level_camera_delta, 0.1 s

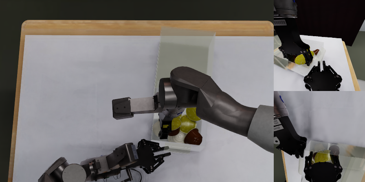R 67 1152 260, -10 99 -3, -4 3 100, 65. L 78 1161 178, 93 26 26, 27 0 -96, 9. Camera 1235, 0 96 29, 100 0 0

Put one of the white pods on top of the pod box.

R499515500501500500499 L500500500500500500491
